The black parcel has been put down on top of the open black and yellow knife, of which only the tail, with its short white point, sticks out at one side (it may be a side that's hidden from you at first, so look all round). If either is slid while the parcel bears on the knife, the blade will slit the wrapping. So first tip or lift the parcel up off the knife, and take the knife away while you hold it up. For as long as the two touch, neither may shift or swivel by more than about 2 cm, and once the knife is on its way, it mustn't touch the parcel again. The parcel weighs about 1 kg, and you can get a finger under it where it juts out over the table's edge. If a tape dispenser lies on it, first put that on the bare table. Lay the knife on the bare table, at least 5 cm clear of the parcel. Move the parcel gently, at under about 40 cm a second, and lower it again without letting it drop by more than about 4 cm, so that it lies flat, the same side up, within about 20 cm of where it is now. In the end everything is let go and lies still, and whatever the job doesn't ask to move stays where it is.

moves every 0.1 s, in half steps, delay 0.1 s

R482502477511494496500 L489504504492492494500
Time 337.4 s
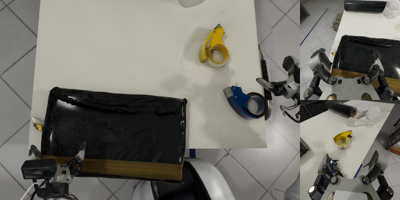C579 R609681316444529578581500559121e646705200 L449676255490531595600503509120e500701151

R464504453524486491500 L478510506484484486500
R470512458516490494500 L486502507491490492500
R470514458514490493500 L484504506491490492491
R460508447522486490500 L477510507484484486491e454488506
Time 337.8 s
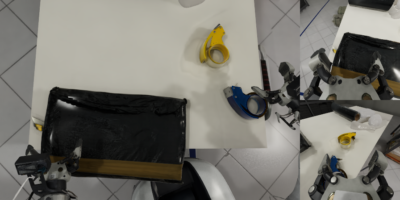C579 R604681310440521577577488563121e644705192 L445677255485539591598497518119e497701154

R468510458516488494500 L483504508489490491494e450486493
R469512456516488494500 L484506506486490492495
R462510448522486490500e523478438 L478512506482484486495
R468512458514490493500e539476452 L483502508489490491500e454482501
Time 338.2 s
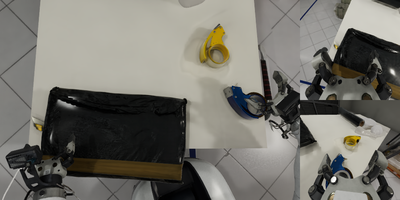C579 R597682301434513574570473567121e643704181 L441680256480551584595490529110e489699155

R467514455515488491494 L483504508489490491495e443476490
R459510445522486490494 L476514505483484488495
R469512456514488493500e533474464 L484508506488488493500
R469512456516488494500e544470469 L483504508489490491495e448472503
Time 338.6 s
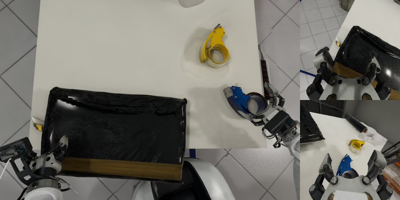C579 R590683292429507570562460567116e648699172 L437681258477560577591486539104e480695157

R459512445525484489500 L477510507482484486500e433460503
R465514454515488491500 L479508504485488494500
R467512457515488491500 L483504508486490492495
R460506447524486491500 L477510507482484486495e436448502
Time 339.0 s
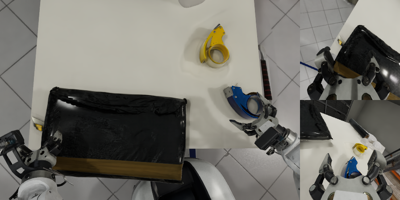C579 R584684283423502564554447565115e654694167 L433683259475569568586483549099e471689158

R469510456516488494500 L480504506489488491500e439450490
R467510455514488493500 L477508503485488494495
R460510447522486490500 L476512505481484487495
R467508455517488492500 L481504505488488493500
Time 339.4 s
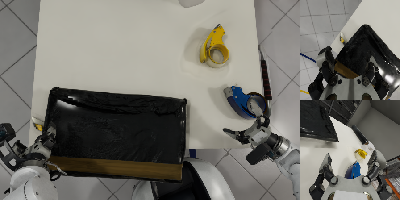C579 R577685274418497558545434560115e659690164 L430685260476578558578481559092e460679159

R469510456517486492495 L477506503488488493495
R461508446524484491495 L478514506482484486495e454428510
R468512458514488493500 L477506503486488492500e460436506
R469512456515488491500 L475506502487488494495
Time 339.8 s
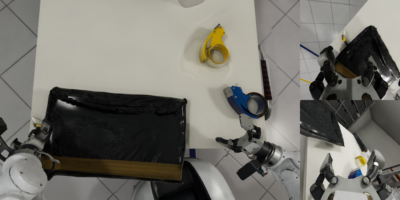C579 R570686265413494549535423553111e663687163 L426687261478585547571481568087e451667161

R462510446525486489500 L478514506484484486500
R469508456516488494500 L484508506487488490500e479448519
R469510456514488493500 L479508504486486492495e481446522
R462516446523484488500 L477516503481482487500
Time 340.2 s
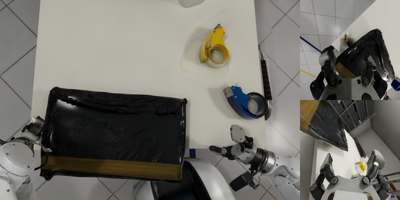C579 R564687257409493541527414544111e666686164 L423689262481591537563483576082e447658165

R470512458517488492500e520494515 L481510503486488492500
R472518459516488494495 L482510505489488491500
R466526448524484491495 L486520507484482486500
R474520460517488492500 L488514503487486490500
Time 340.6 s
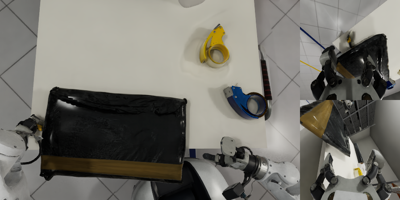C579 R557690247405493532517407532108e669685166 L419693263486596525553486584078e446650171

R477524464517488492500 L487514505486488492493
R472534455524486491500 L487524505484484486493
R479530464517488492500 L489520504487488490495
R484534467516490494500e516502529 L490518502488488493500
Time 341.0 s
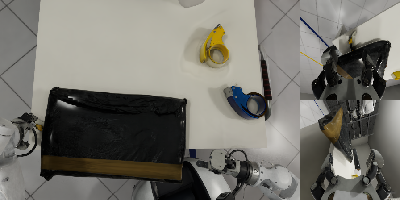C579 R552696239403496523509402520106e670685169 L417697264492599514543491590072e447643180

R484540467520488494500e520502535 L494524504487486490500
R485546465517488492500 L494524504489488491500
R491528481511492496500 L495514502493492497500
R494524484506494496494e516500529 L498514499493494497495
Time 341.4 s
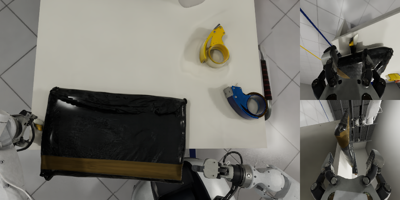C579 R549703233401497515504400508106e672686174 L416701264497600506535495593071e449640188

R495524487508496497494e520498535 L502516501493494495495
R496526485508494497500 L497514501493494495500
R496522489506496496500 L499512502495494496500e515486526
R497516492506496496500 L500508500495496498500
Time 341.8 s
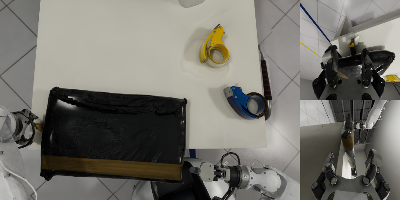C579 R548707231401499512502400503101e674686179 L417704265501600502532498595067e452639193

R499512493e515496531 L493508497496496500500
R499512493503498499500e519496537 L497508501496496498500
R498514490503496497500 L500508500497496497500
R497514492505496498500 L502508501497498497500
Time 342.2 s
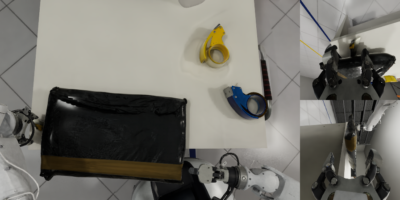C579 R548710229401500511500400501101e676686183 L416706265503600499529500596067e455638197

R499510497 L500504500
R500504500e510496522
Re511496520
hold
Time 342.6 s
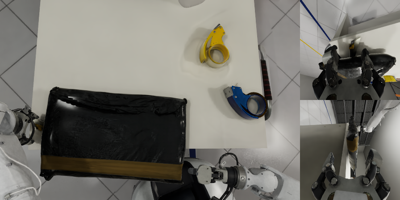C579 R548711229400500510500400499101e677686185 L416707265504600498528501596067e456638199

hold
hold
R473496506499500502500
R447492512499500506500
R433488514499500506492
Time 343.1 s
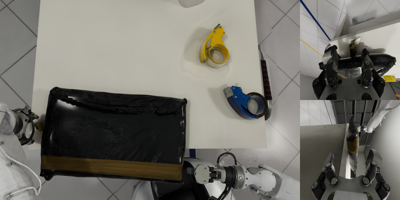C579 R544711229400499509501400499101e675688187 L416707265504600498528501596067e456638199

R431492513500500504492e455542542
R432492510501500503491e461534553
R434496506500498500495
R460496502502498501460
